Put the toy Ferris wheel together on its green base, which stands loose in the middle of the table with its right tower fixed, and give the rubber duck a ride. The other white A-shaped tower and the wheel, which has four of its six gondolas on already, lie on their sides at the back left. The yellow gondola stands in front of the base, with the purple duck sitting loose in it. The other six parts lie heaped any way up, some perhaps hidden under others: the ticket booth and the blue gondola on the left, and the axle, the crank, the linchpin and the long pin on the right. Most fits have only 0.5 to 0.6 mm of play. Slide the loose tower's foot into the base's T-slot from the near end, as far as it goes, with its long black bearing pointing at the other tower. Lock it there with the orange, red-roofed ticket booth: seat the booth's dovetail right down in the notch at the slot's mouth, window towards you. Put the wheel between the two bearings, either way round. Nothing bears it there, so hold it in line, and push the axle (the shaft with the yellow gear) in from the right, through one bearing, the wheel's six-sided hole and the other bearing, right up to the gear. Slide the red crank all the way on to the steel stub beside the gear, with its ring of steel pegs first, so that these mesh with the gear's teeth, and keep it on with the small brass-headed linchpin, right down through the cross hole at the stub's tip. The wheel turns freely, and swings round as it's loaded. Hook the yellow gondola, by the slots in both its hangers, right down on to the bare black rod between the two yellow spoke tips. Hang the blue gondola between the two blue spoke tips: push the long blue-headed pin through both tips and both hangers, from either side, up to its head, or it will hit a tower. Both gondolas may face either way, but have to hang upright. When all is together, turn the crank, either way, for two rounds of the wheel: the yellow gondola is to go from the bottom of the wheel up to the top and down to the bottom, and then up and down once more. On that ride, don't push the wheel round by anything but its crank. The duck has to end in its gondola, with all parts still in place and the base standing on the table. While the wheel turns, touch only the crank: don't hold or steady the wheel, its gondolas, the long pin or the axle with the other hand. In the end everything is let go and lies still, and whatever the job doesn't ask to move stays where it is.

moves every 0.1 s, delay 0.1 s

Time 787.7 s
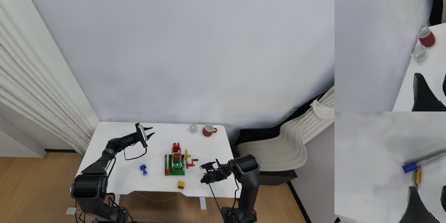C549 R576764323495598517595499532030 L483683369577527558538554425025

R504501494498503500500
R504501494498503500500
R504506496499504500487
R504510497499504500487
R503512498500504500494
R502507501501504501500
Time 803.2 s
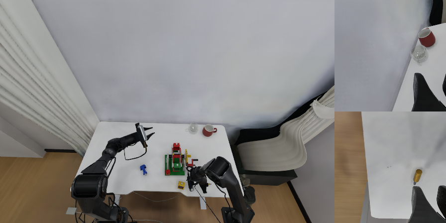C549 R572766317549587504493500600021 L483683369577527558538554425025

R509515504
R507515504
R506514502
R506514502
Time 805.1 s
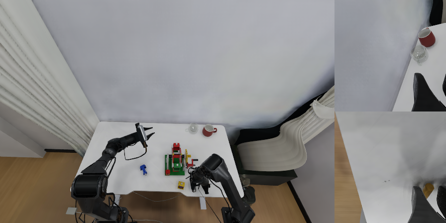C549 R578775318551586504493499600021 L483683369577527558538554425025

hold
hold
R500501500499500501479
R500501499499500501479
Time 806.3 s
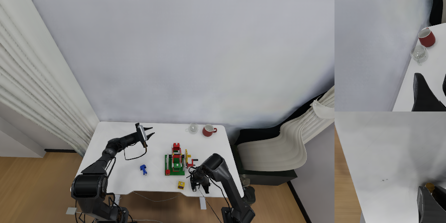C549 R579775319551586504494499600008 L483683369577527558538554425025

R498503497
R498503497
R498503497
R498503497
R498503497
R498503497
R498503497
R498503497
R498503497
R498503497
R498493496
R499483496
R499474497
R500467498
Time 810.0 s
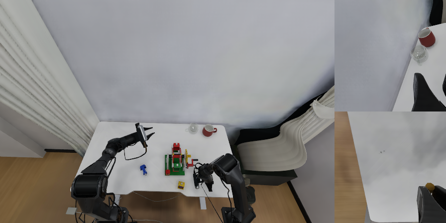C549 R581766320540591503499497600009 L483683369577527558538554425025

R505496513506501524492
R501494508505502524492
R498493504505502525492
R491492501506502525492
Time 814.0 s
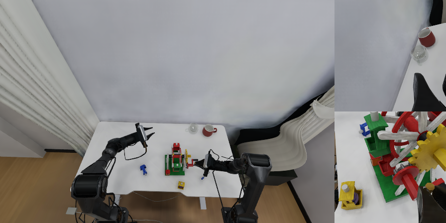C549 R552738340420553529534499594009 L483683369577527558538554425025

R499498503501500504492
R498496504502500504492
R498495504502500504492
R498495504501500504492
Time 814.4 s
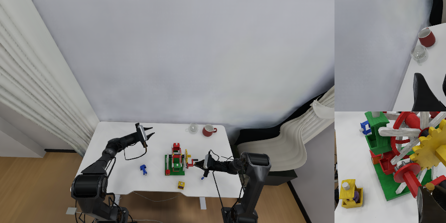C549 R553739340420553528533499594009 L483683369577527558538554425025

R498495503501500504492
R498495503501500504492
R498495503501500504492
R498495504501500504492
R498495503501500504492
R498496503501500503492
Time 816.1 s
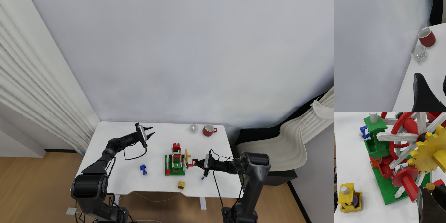C549 R552738341419550529533499594009 L483683369577527558538554425025

R500502501
R500504501
R500503501
hold
hold
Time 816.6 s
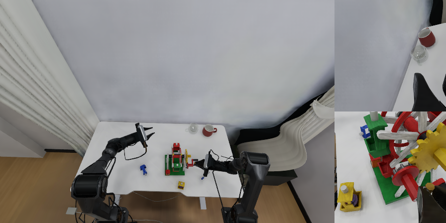C549 R552739341419550529533499594009 L483683369577527558538554425025

hold
R500501500
R499502500
R499503500
R499503500
R499502499
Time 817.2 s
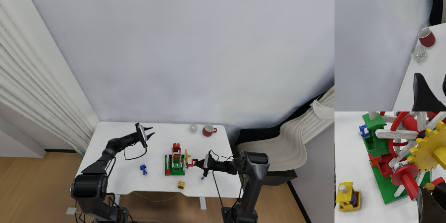C549 R552740341419550529534499594009 L483683369577527558538554425025

R499502499
R499502499
R499503499
R499504500
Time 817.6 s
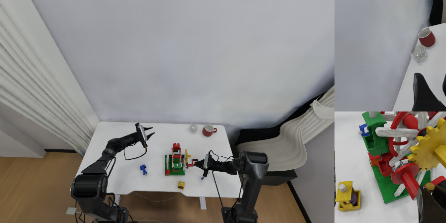C549 R552741341419550529533499594009 L483683369577527558538554425025

R499504500
R499503500
hold
hold
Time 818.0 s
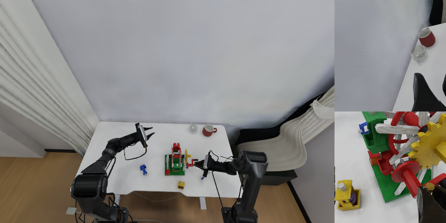C549 R552742341419550529534499594009 L483683369577527558538554425025

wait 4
R499502500
R500504500
R500505501
R501505501
R500504500
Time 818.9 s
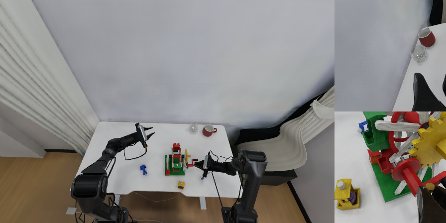C549 R552743341419550529534500594009 L483683369577527558538554425025

R500502500
hold
hold
hold
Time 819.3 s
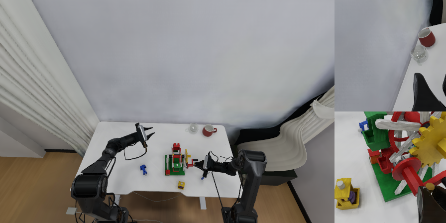C549 R552743341418550529533499594009 L483683369577527558538554425025

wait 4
R501501501500500499514
R501501501500500499511
R501501501500500500507
hold
R500501498
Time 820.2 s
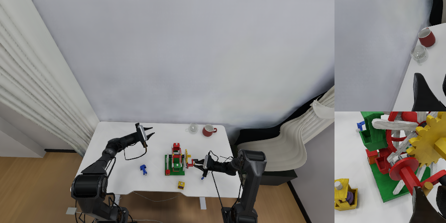C549 R552744342419550530534499594019 L483683369577527558538554425025

R499499498
R499499498
R499499498
R500499498
R500499498
R500499498
R499499498
R499499498
R499499498
R500499498
R508494495 L515502498497500497500
R517489491 L530505497495500493500
R516488491 L528505497495499493500
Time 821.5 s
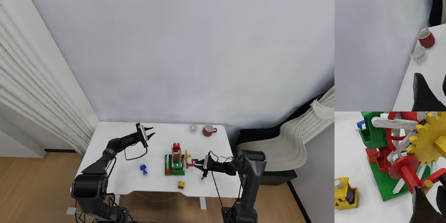C549 R554744342419550530534499594019 L485683369577527558539553424025

R514489492502497498500 L530510495493498493500
R513490494504495497500 L532514493492498493500
R515490495507495495500 L538517490490498493500
R512493495505496496500 L528514493493498495500
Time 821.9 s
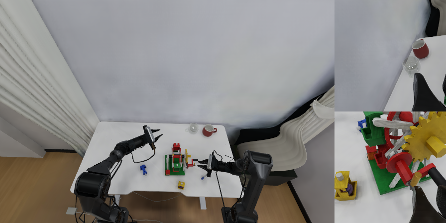C549 R559740341419550530532495595019 L496685366579524557543544421025

R507496497507495495500 L526516491492498496500
R504499499509493494500 L528519488490498496500
R502500501511492493500 L533523483488498496500
R502500501509493494500 L525519487491499497500
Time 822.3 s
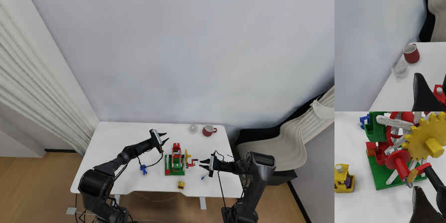C549 R560739341419550530527486595019 L506689362579525556547534418025

R503499503510493493500 L523520485491499499500
R503499504511493493500 L523523482489499499500
R503499505513492492500 L527527477487499500500
R502499503510493493500 L520523482490499500500
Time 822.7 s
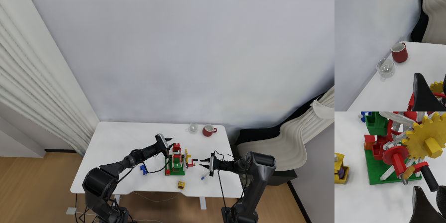C549 R561739342420552531520475595019 L515695356579529554549523416025

R502498504510493493500 L518524481491499501500
R502498504511493493500 L518527478490499502500
R503498505513492492500 L521531473488499502500
R502499504510493493500 L516525479491499502500
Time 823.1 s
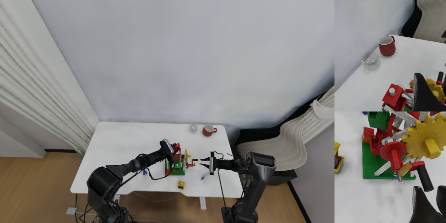C549 R562739344421553532512463592019 L521702348579535551550514414025

R502499504509494494500 L513526478491499503500
R502499504509494494500 L513528475491500503500
R503498504510493493500 L514533471489500504500
R503498503508494494500 L510527477492500504500
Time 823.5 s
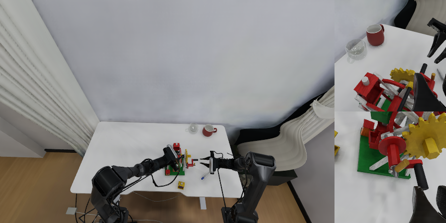C549 R562739346422554532505454589019 L526709340577542548550505414025

R502499501505496496500 L508528477492500505500
R501499499503498497500 L507531475492500505500
R501499499502498497500 L508536470491500506500
L505529476493501505500
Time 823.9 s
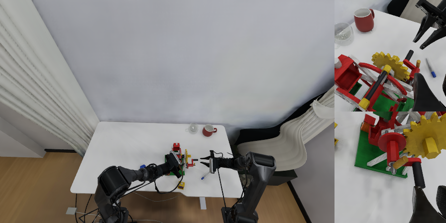C549 R562739346423554532500449586019 L529718332575549544551499414025

R501499498 L503529478494500505500
R501499499 L501533477494500506500
L501538473494500507500
R501499499 L501529479496501505500
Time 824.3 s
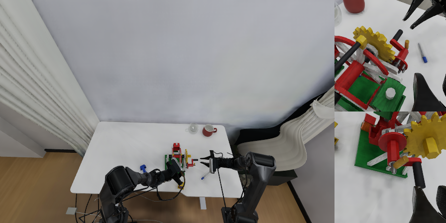C549 R562739346423555532500449586019 L529728324572557540551495414025

R501499499 L498528480497500505500
R501499499 L496531480498500506500
L495533479498500507500
L495529483498500506500
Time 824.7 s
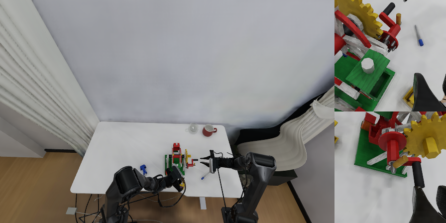C549 R562739346423555532499449586019 L528738317567564538552495415025

L494524486499500505500
L494520488500500504500
L494517490501500504500
L495514491501501504500
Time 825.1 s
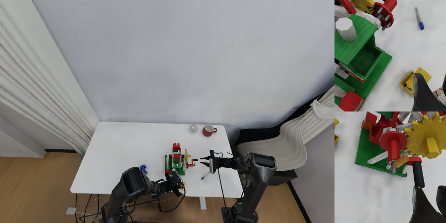C549 R562739346423556532498448586019 L526746313563568537554496416025

L495512493501501503500
L496510493501501503500
L496509494
L496509494500501503500
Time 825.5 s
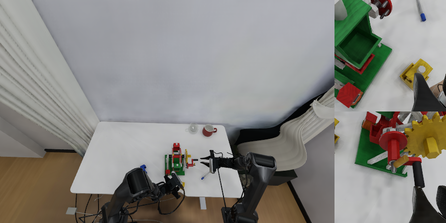C549 R562739346423556532498448586019 L525749311561570538554498416025

L496510494
L497508494
L498506495
L499504496
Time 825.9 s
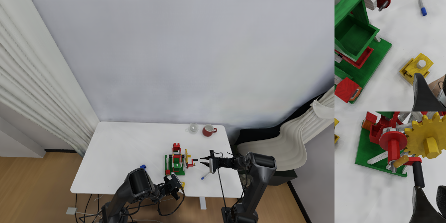C549 R562739346423556532498448586019 L524751310559571537554499416025

L499503497
L499503497
L499502498
L499502498
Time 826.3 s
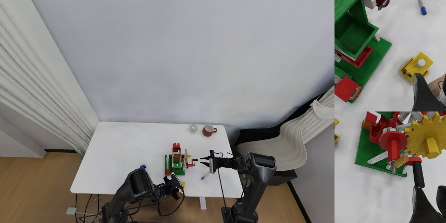C549 R562739346423556532498448586019 L523751310559571537554499416025

L499502498
L499502498
L499502498
L500502498
L500502498
L500501498
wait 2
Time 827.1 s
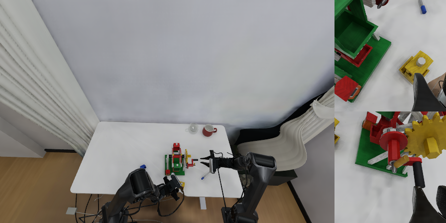C549 R562739346423556532498448586019 L523752310559572537554500416025

R493505503499501501511 L507507504
R487510505499501501511 L513512508
R488511506499501501505 L514510509
R491511508 L514508510
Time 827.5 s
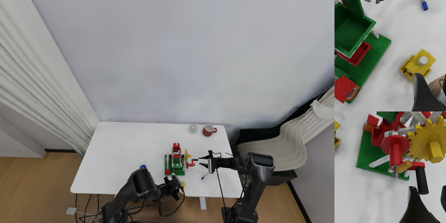C549 R560740346423556531497449586030 L524755310558572537554500416025

R493509509 L513508509
R494508509 L512508508
R493508508 L511505507
R494507508 L510504507
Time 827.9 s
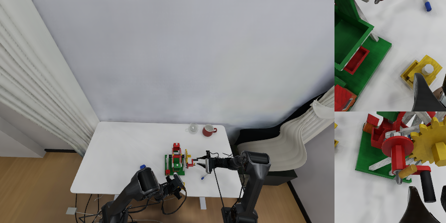C549 R557742347423556530498450586030 L527758312558572537554500416025

R494507508 L509503506
R496506508 L507502505
R498505507 L507502505
R500504506 L508503506
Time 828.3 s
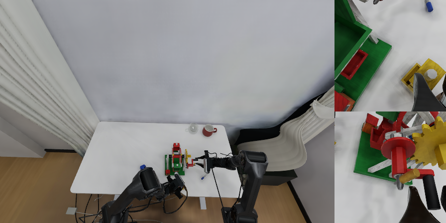C549 R555744348423556531498450586030 L529760313558572537554500416025

R501503505 L508502505
R501503505 L506501504
R501503505 L505499503
R501503505 L504499503
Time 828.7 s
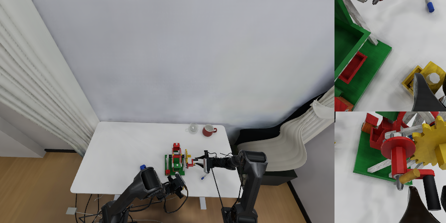C549 R555744348423556531498450586030 L530761314558572537554500416025

R501503505 L504499503
R501503505 L504499503
R501502504 L504498503
R501501503 L504498503
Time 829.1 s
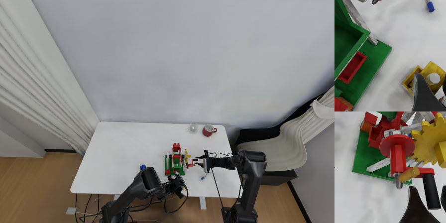C549 R555744349423556531499450586030 L530761314558572537554500416025

L503499502
L502499501
L502499501
L502499501
L502499501
L502499501
hold
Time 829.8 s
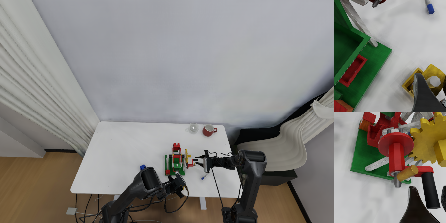C549 R555744349423556532499449586030 L531760315559572537554500416025

hold
hold
hold
R500500500500500500470 L500500500500500500475
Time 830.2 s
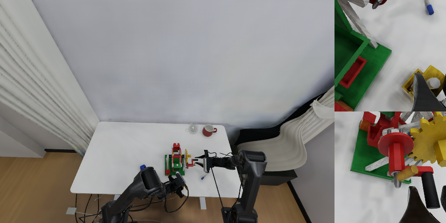C549 R555744349423556532499449586030 L531760315559572537553500415025

R500500500500500500470 L500500500500500500475
R500500499500500500486 L500500500500499500490
R500500499500500500488 L500500500500499500490
R500500499500500500488 L500500500500500500490
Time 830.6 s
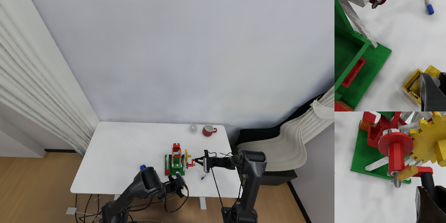C549 R555744349423556532499449586012 L531761315559572537553500415011

R500500500500500500488
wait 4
L500490500
L500480500
L499471500
L498468499
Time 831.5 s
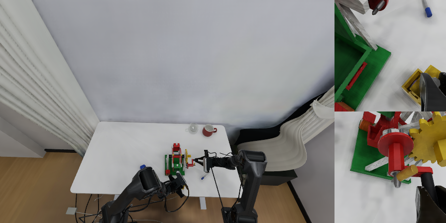C549 R555744349423556532499449586012 L532757315559572537553500415011

L496479498
L496490498
L497497497
L497498497
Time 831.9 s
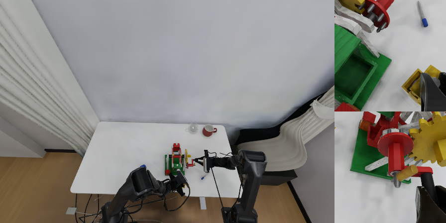C549 R555744349423556532499449586012 L532751315559572537553500415011

L497498498
L498498498
L498498498
L498498498
L498498498
L498498498
L498498498
L498498498
L499499499
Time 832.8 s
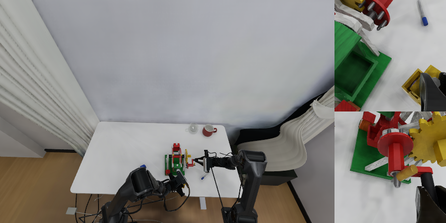C549 R555744349423556532499449586012 L531751315559572537553500415011

hold
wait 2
R499503501
R499506503
R499512504
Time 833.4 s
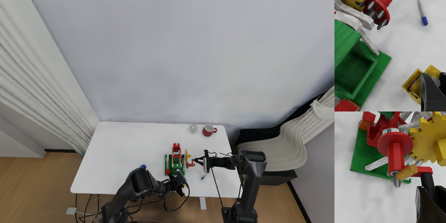C549 R555745349423556532499449586012 L531751315559572537553500415011

R499515503
R498517500
R498517497
R499516494
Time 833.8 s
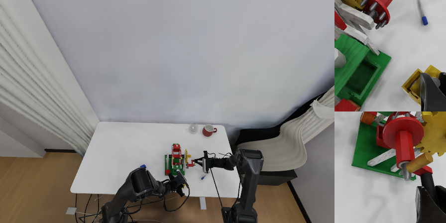C549 R555750350424556531499450587012 L531751315559572537553500415011

R500514492
R501510490
R500509488
R500507485
